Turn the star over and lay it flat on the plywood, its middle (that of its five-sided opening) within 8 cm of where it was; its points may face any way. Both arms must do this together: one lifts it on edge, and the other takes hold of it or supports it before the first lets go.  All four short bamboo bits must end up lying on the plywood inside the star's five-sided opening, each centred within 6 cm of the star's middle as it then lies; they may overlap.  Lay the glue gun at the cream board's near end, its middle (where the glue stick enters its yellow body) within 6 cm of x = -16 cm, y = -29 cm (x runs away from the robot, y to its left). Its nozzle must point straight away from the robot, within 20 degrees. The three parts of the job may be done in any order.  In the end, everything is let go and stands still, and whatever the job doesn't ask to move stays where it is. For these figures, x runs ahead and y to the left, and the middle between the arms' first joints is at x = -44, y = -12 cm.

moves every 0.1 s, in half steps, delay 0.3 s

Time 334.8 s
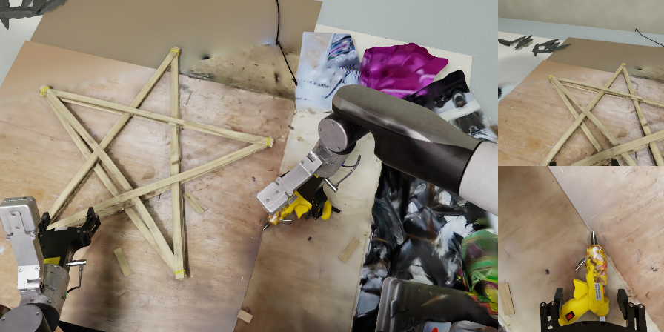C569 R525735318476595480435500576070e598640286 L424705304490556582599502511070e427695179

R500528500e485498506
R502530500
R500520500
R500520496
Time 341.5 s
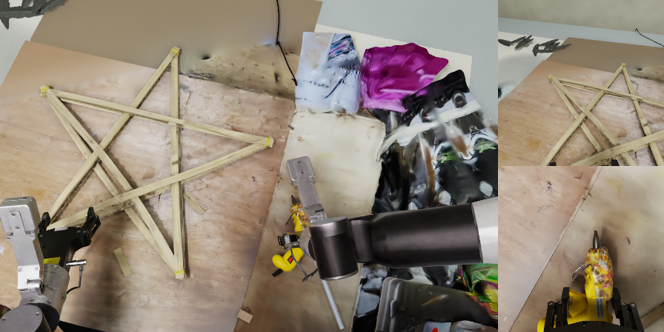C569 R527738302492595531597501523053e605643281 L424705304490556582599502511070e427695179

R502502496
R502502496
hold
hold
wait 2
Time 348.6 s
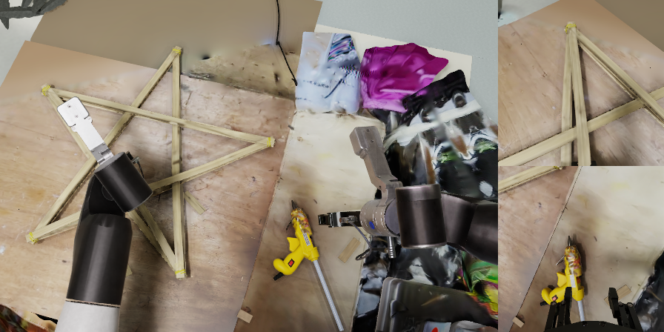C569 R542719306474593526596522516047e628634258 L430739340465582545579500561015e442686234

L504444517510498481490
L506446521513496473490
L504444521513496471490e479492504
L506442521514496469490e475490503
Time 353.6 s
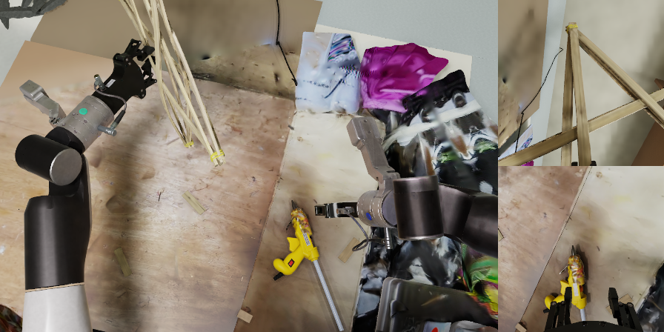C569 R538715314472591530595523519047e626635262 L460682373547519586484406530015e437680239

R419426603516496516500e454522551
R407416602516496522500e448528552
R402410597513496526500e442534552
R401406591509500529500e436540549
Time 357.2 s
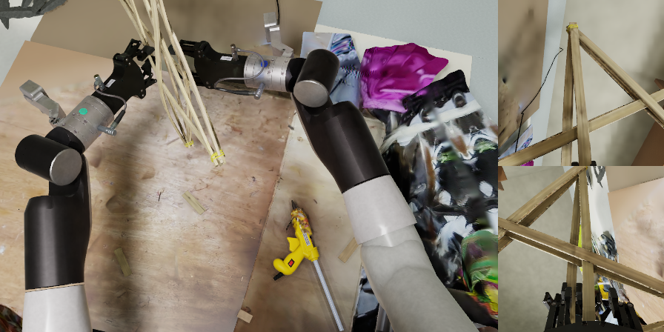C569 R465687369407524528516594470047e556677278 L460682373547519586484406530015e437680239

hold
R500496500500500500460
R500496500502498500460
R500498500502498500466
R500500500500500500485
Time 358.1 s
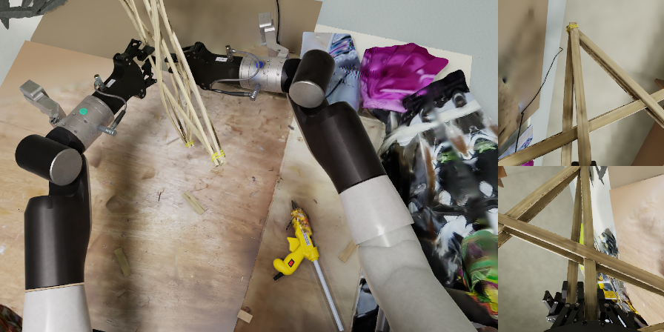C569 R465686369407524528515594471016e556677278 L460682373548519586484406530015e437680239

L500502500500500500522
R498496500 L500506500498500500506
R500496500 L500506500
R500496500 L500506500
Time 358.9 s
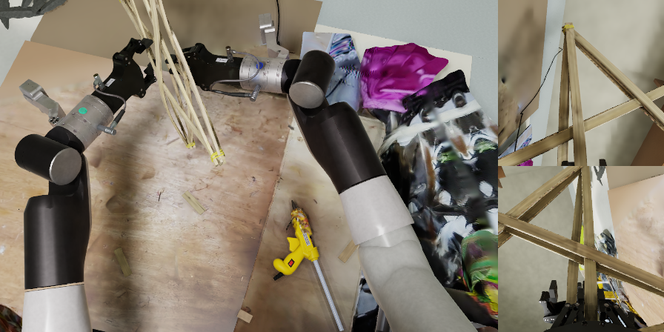C569 R465687369407524528516594470016e556677278 L460681373547519586484406530040e437681238

L476484461
L470468448
L476478465
L489498489
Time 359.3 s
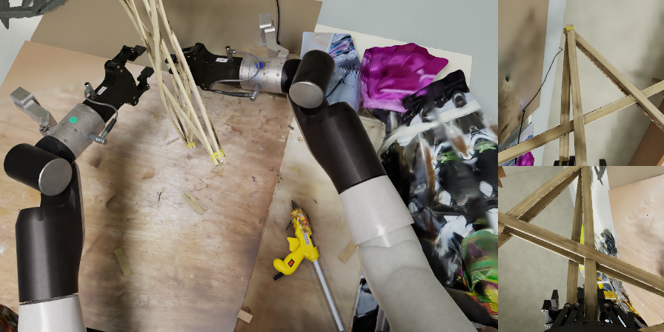C569 R465687369407524528516594471016e556677278 L457679366548519586484406530040e435684234

L500504498
hold
hold
hold
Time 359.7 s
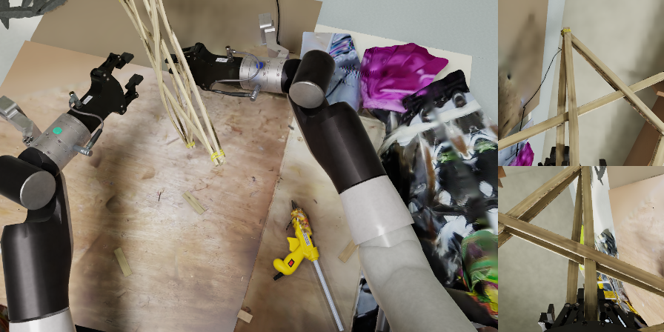C569 R465687369407524528516594471016e556677278 L454676362548519586484406529040e434686231

L501508494500500504500e500502496
L506528483499504512500e502510486
L514554463495508526500e503520474
L519580442492510537500e505528458
L519596424490512547500e509536445
L513614407489516555500e510538433
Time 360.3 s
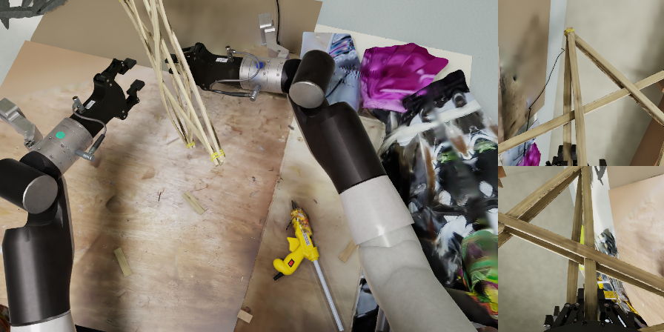C569 R465687369407524528516594471016e556677278 L455682358547525584494405531040e434688227

L504618394487516561500e511538423
L492620380484514565500e514536413
L481610373484514567500e515532407
L465596367482514568500e515526405
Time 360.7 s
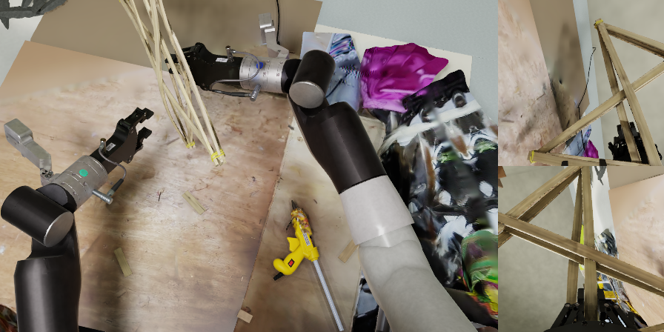C569 R465687369407524528516594471016e556677278 L456704340540549577534414538040e436694215

L453574368482512568500e515518405
L445552371482508564500e517512407
L442532378483506560500e517506411
L443512389485504555500e514500417
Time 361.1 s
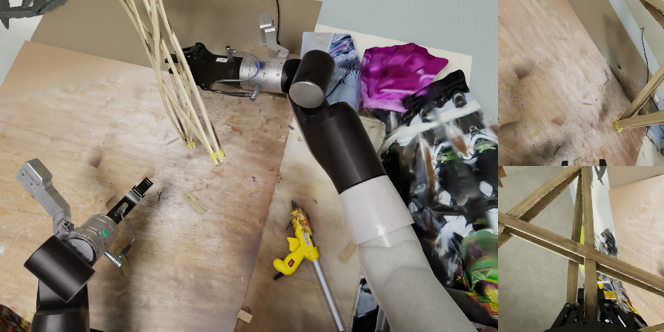C569 R465687369407524528516594471016e556677278 L448723314514573567574447542040e439700197

L449496403488502547500e511496427
L457490420491502539500e509494439
L469488442493502527500e507494457
L484492464494500515500e505496474
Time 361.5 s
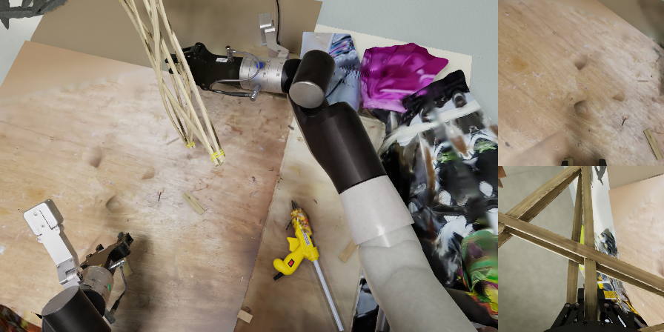C569 R465687369407524528516594471016e556677278 L435727292483579559589486544040e442701182

L494496485499500506500e501498490
hold
hold
hold
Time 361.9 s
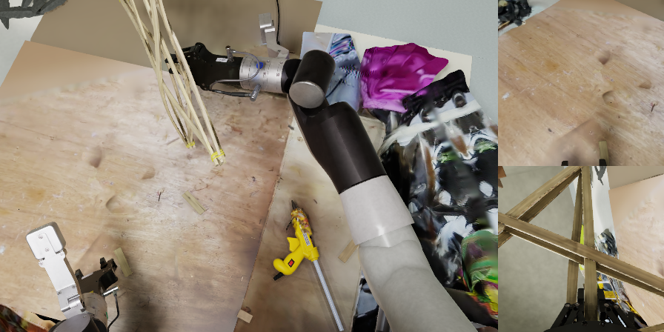C569 R465687369407524528516594471016e556677278 L430725284473578556590500544040e443700175

hold
R502504500502498496490
R504508502507498491490
R507516505514496482490
R509520505519492476490
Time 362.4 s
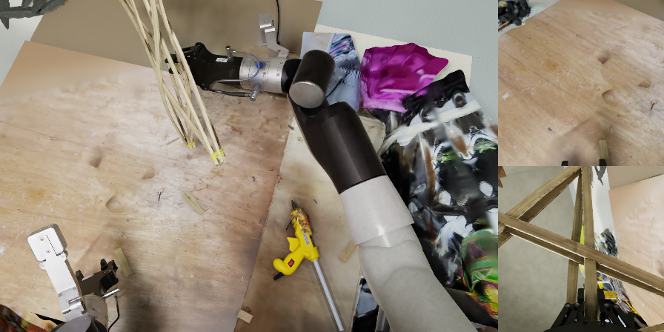C569 R466686369407524528516594471016e556676278 L430725283473578557590499543040e443700175

R513514508521492474490
R515510510523492473490
R513510508523490473490
R513510508523490473490e520474518
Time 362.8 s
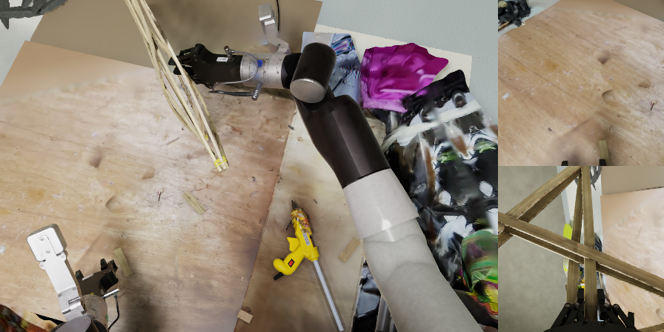C569 R468690370410535527531594484016e558674280 L430725283473578557590499543040e443700175

R513516510523492473490e520476516
R517522512524492471490
R513524512524492471490
R511526509523492473490
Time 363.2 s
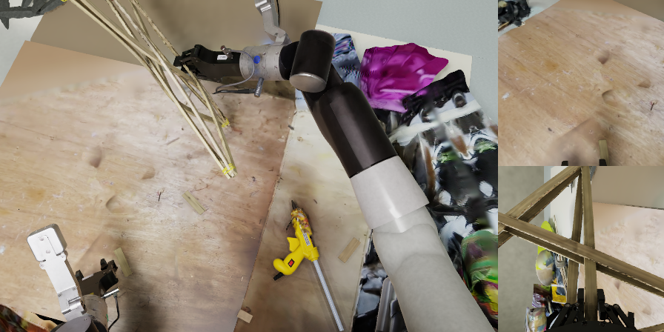C569 R470692372416547528549587502016e560670283 L430725283473578557590499543040e443700175

R507530507521492474490
R507532507519494476490
R505524507514496482490
R505524505514496484490
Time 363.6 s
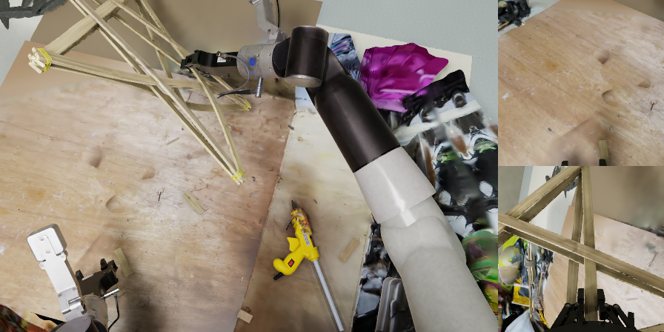C569 R472697373424557532564574519016e562667285 L430725283473578557590499543040e443700175

R503526506516494482490
R505532505514494482490e507488507
R505530507514496482490e505490507
R507532507514496482490
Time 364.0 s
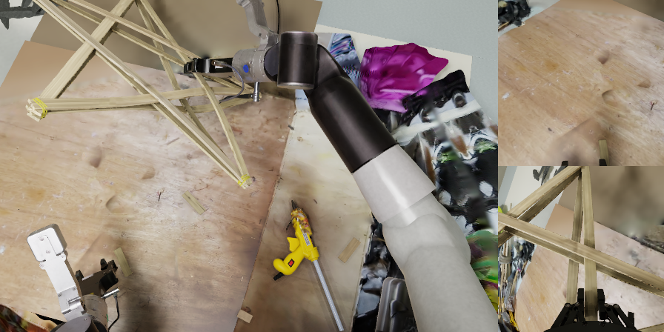C569 R473702374431563536572563530016e562666286 L430725283473578557590499543040e443700175

R504532504514496484490
R502528504512496485490
R500528502512496485490
R498530502514496486490
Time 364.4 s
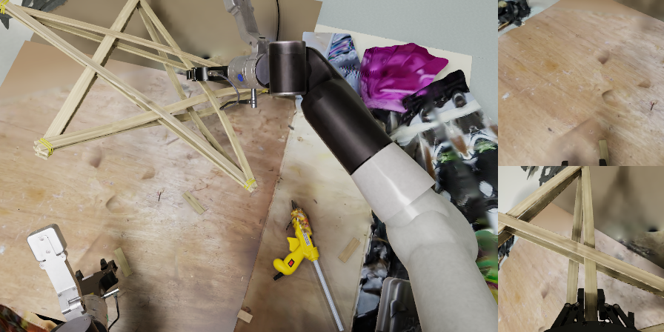C569 R474708375437567540578550538016e563665287 L430725283473578557590499543040e443700175

R498532502514496486490
R498532500510496485490
R500532500510496485490
R500530502512496485490
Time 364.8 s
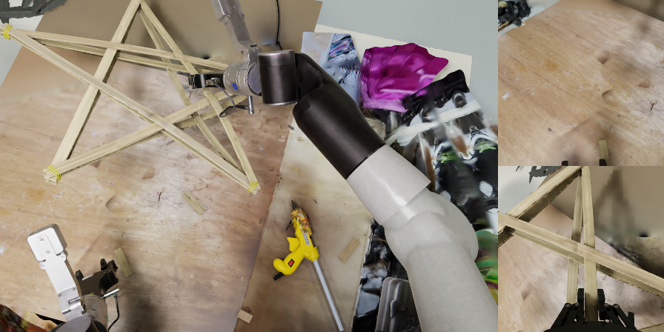C569 R474713376443569544581539544016e562665286 L430725283473578557590499543040e443700175

R498532502512496485490
R498532500512496487490
R498532500512496485490
R498534500514496486490
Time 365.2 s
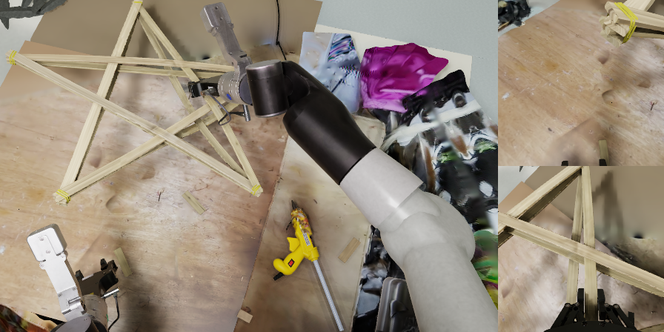C569 R473719376448571548583527549016e560665286 L430725283473578557590499543040e443700175

R496534500514496486490
R498532500512496485490
R496532498514494482490
R494532497517494478490
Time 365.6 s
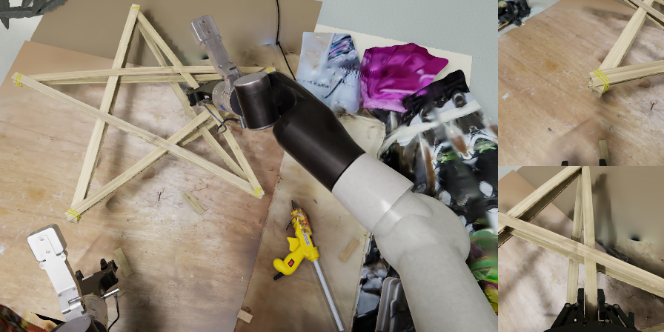C569 R473724376453571553583515554016e558666285 L430725283473578557590499543040e443700175

R494526497514496482490
R494524497514496486490
R496526500514496484490
R498534498507498489490
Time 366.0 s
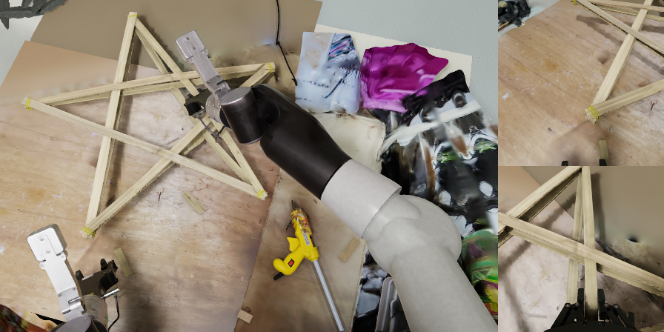C569 R471730376460571558582499558016e554667285 L430725283473578557590499543040e443700175

R498530500504498496490
R502524500
R504520500
R502510500500500498521
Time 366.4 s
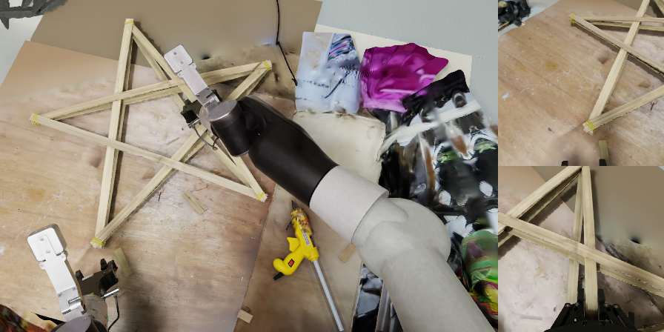C569 R470734376462570561580491559016e551667284 L430725283473578557590499543040e443700175

R502504500500500498521
R502502502502500498518
R504506500502502498505
R504506500
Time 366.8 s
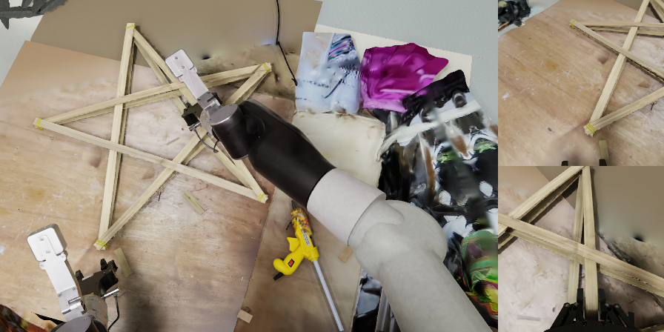C569 R470736376462570561580491560032e550668283 L430725283473578557590499543040e443700175

R504506498
R504504500
R504478500
R502452500
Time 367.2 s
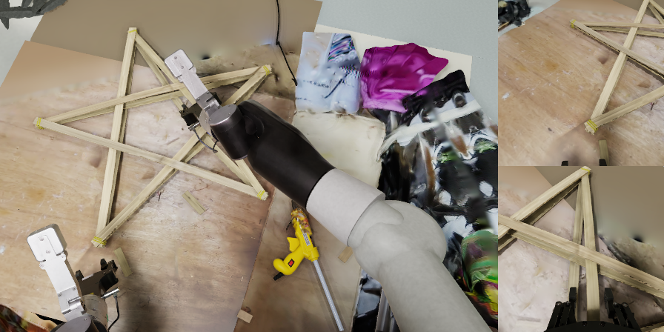C569 R470736376463569562580490559036e551668283 L430725283473578557590499543040e443700175

R500414502498488498500
R500390504499478494500
R503372510501472492500
R501374506501466492500
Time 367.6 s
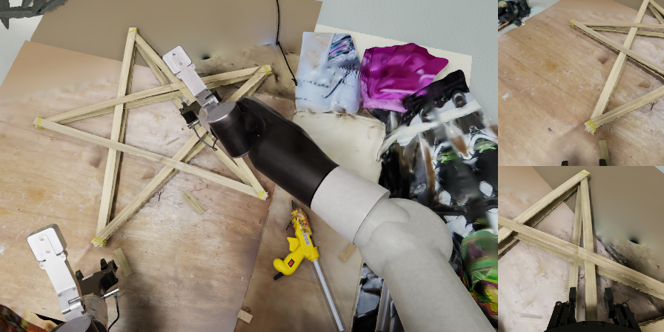C569 R470729374462571559578490562036e554664285 L430725283473578557590499543040e443700175

R505420511503480494500
R507468513
hold
hold
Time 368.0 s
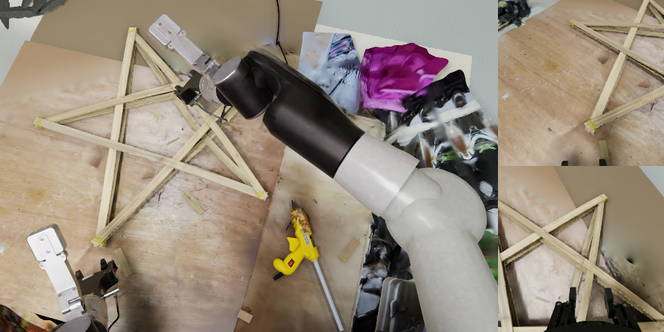C569 R470707375455573551564486576036e560655290 L430725283473578557590499543040e443700175

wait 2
R504498502502498498500e506498501
R511486509512490497500e520490504
R520472516523478495500e543480507
R535472512530466487500e564472508
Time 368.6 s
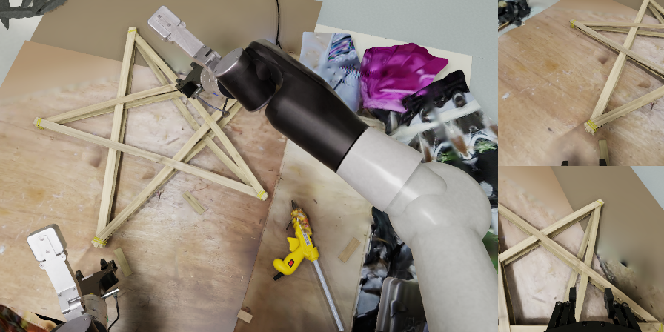C569 R471707375455573551563486576036e562652291 L430725283473578557590499543040e443700175

R549484494532454482500e580464505
R568510466529444475500e595458499
R595546433520436468500e606454490
R623582394509430461500e609454479
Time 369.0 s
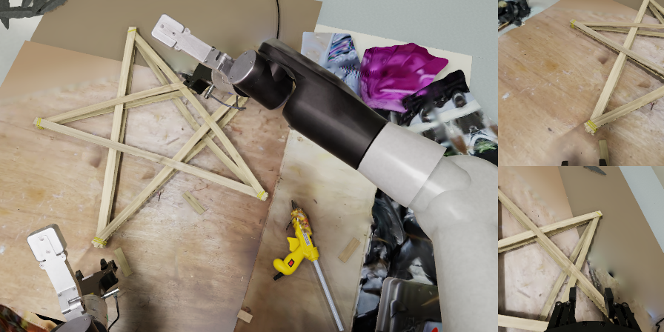C569 R475703376447566552541466585036e572648292 L430725283473578557590499543040e443700175

R656608359495430455500e610456469
R684620326483432454500e608460458
R700614306475434455500e601464449
R699596300468442460500e589472446
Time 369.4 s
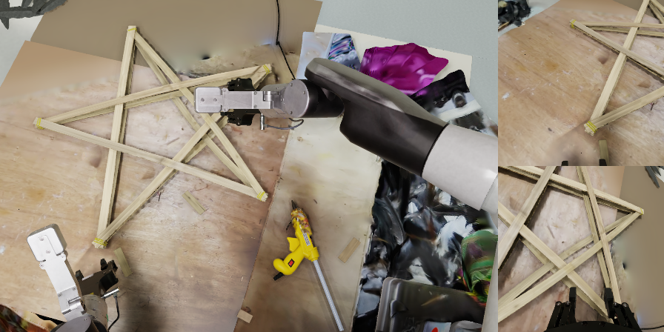C569 R498718354445578528484456589036e592640288 L430725283473578557590499543040e443700175

R680572308466450468500e577478447
R651548329469458474500e560486451
R612526368476470483500e545490461
R564510421485484492500e527494475
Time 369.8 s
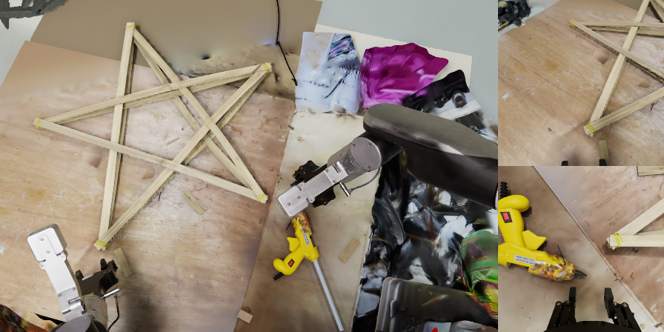C569 R537739313466593489436486576036e609634279 L430725283473578557590499543040e443700175

R524502471494494497500e511498489
R503500494
hold
hold
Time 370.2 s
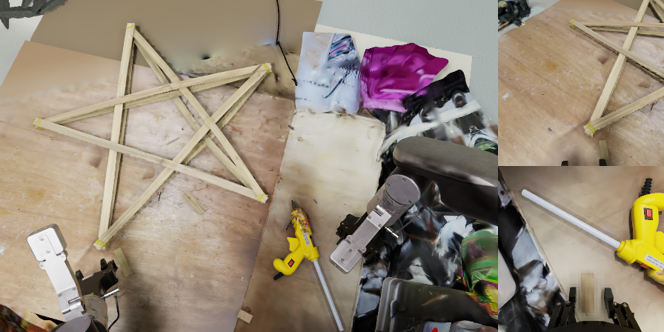C569 R553742295477594473425501567036e616632273 L430725283473578557590499543040e443700175

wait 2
R496502500
R498504500
R498506500
R498508502
R498508500e504512496
R498506500e507512493
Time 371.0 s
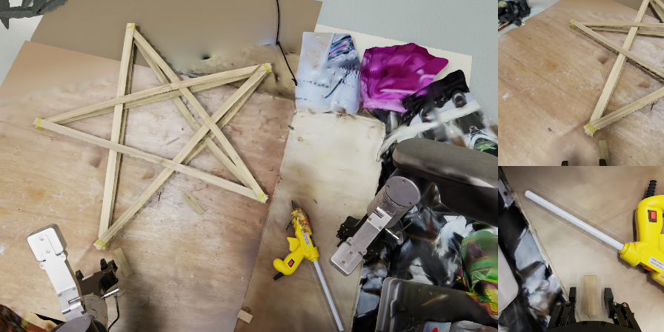C569 R553743295477594473425501566036e616633273 L430725283473578557590499543040e443700175

R500506498
R502508500
R502508502
R500508502
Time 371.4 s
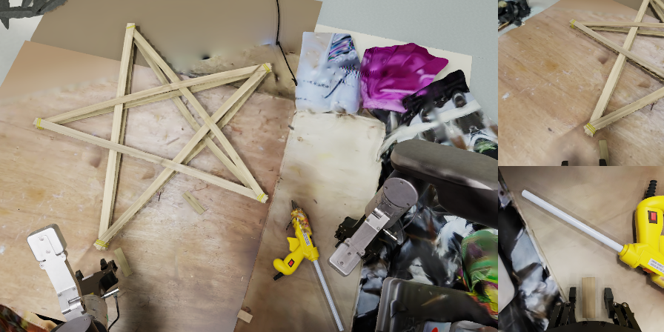C569 R552744295477594473425500566036e616634273 L430725283473578557590499543040e443700175

R500506500
R500508500
R500508500
R500508500
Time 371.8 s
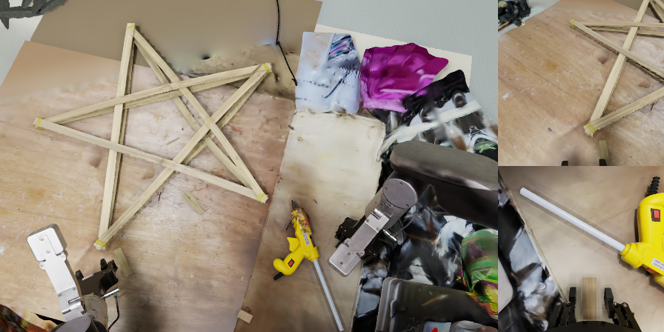C569 R552746295477594473425501566036e616635273 L430725283473578557590499543040e443700175

R502508500
R500500500
hold
R500498500
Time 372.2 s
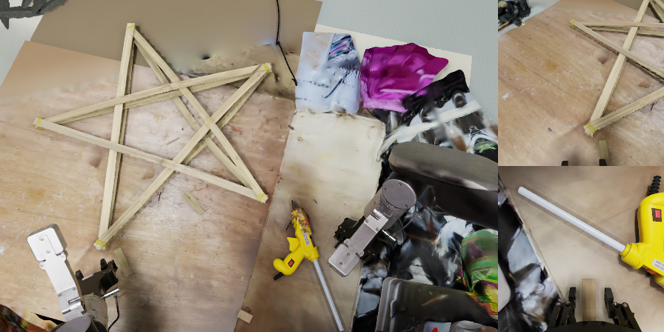C569 R552746295477594473425500566037e616635274 L430725283473578557590499543040e443700175

hold
R500500500500500500491
R502502500500500500491
R502504500500500500487
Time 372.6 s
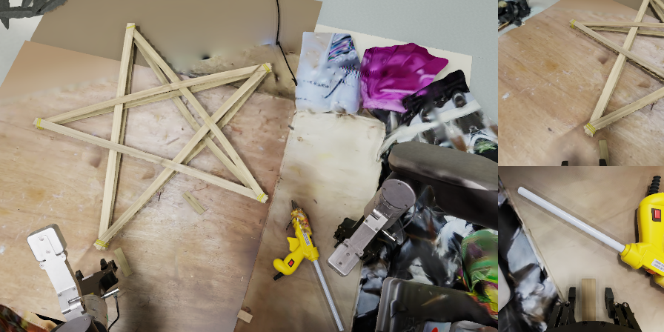C569 R552746295477594473425500566037e616635274 L430725283473578557590499543040e443700175

R500506500500500500492
R500506500500500500474
R500504500500500500478
R502502500500500500485
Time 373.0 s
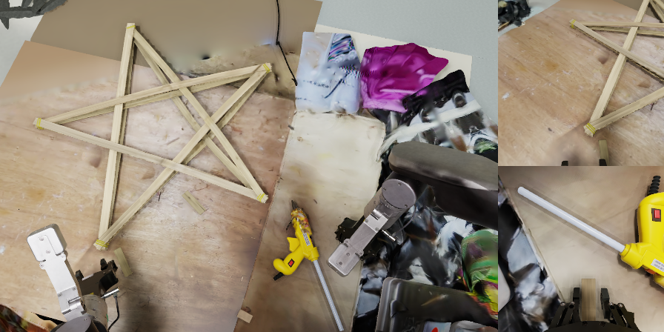C569 R552747295477594473425500566023e616635274 L430725283473578557590499543040e443700175

R502502500500500500485
R502502500500500500485
R502484498
R502464498
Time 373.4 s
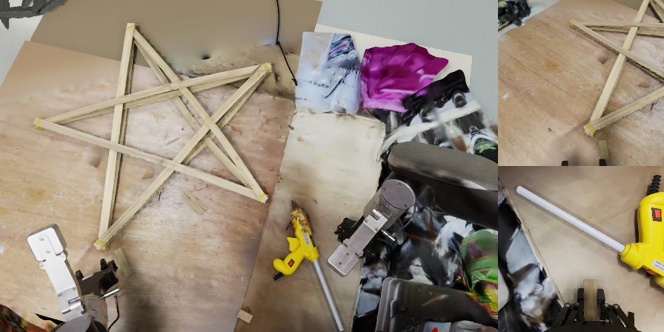C569 R552747295477594473425500566016e616635274 L430725283473578557590499543040e443700175

R476432515
R450410534
R458438529
R482476512
R498496500
